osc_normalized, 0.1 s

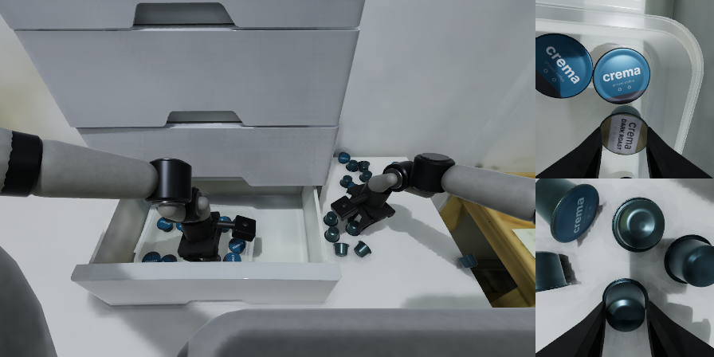R 450 -167 22, -9 18 -98, 89 45 0, 32. L 338 184 59, -14 -8 -99, -99 0 14, 34. Base. Camera 64 61 589, 70 0 -72, 0 -100 0

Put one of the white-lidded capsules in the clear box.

[0.000, 0.000, 0.000, 0.000, 0.000, 0.000, 0.40, 0.000, 0.000, 0.000, 0.000, 0.000, 0.000, -0.07, 0.000, 0.000, 0.000]
